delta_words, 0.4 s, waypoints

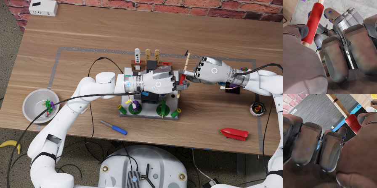R 170 1025 510, -65 68 33, 64 73 -23, 28, tips -25 -145 239, -21 -179 239, -2 -142 143, 18 -144 136, 36 -150 126. L 152 1027 475, 66 55 52, 70 -70 -14, 13, tips -42 152 228, -42 172 228, -14 143 136, 7 145 130, 26 151 122. Camera 1352, 0 92 38, 100 0 0

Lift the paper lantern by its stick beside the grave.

R left 6 down 6 away 2 tipaway 0 open 1i500500500m500500500r500500500 L right 0 close 13t500500500m500500500l500500500
